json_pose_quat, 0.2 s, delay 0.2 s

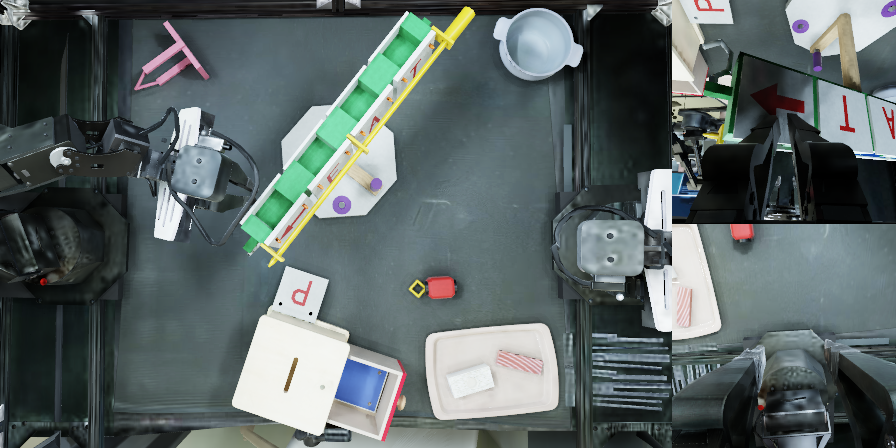R -4 -299 308, 0 25 -97, 100 -1 0, 39. L 68 112 249, -16 -69 -70, 98 -19 -3, 5. Camera 4 -9 862, 4 1 -100, 0 -100 -1
{"right": {"position": [-0.004, -0.299, 0.308], "rotation": [0.091, -0.704, -0.698, -0.089], "gripper": 0.039}, "left": {"position": [0.068, 0.112, 0.249], "rotation": [0.234, 0.709, 0.590, -0.306], "gripper": 0.005}}

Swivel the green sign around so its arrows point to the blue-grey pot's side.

{"right": {"position": [-0.005, -0.295, 0.308], "rotation": [0.082, -0.706, -0.699, -0.081], "gripper": 0.040}, "left": {"position": [0.024, 0.057, 0.247], "rotation": [0.257, 0.670, 0.637, -0.280]}}
